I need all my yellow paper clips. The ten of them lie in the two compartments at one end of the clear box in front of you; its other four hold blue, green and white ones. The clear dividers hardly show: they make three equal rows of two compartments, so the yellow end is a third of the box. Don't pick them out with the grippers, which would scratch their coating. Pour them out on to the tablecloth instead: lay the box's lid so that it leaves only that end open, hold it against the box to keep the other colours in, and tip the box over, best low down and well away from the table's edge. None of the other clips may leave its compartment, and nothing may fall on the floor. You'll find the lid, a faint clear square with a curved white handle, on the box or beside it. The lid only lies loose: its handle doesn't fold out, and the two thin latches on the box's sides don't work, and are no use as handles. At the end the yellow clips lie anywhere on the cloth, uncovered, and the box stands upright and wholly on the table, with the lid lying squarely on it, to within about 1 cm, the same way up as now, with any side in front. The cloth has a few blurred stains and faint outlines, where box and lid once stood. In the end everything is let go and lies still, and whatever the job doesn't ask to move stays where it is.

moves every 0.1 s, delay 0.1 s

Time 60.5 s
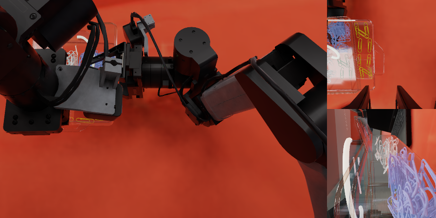C568 R469652330400502500502599510057 L468626299508599509501509400028

R500498501521500500490 L507489494502500497500
R500498501531500500490 L504491496
R500498501542500500490 L503493497
R500498501552500500490 L502494497
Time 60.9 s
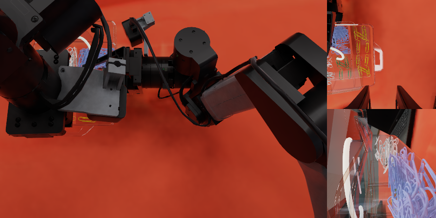C568 R469652330400502500502594533057 L469624298510599510501509400028

R500498501557500500490 L502494497
R500499501560500499490 L502494497
R500499501561500499490 L502495498
R500499501562500499490 L502496499
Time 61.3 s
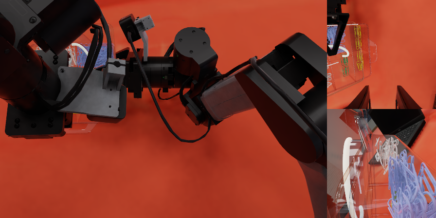C568 R469651330400502500501565576057 L469623298511599510501510401028

R500499501562500499490
R500499501562500499490
R500499501562500499490
R500499501561500499490
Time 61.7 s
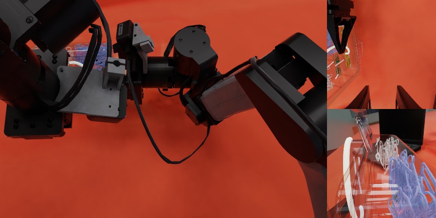C568 R469651330400502500500512599057 L470623298511599511501511401028

R500499501561500499490
R500499501558500499490
R500499500555500499490
R500499500542500500490
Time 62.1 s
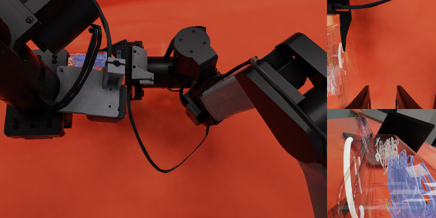C568 R469651330400502500499457590057 L470623298511599511501511401028

R500499500529500500490
R500500501516500500490
R500501501508500499490
R500502501501500499490
